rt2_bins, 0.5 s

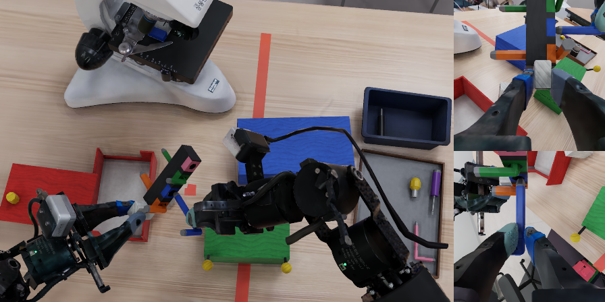R 203 68 184, -8 75 -66, 24 -63 -74, 9. L 214 156 143, 58 -81 -10, -77 -59 25, 14. Camera 37 13 890, 35 3 -94, 9 -100 0

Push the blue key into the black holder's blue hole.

0 136 132 128 128 128 128 255 128 128 128 129 127 128 255
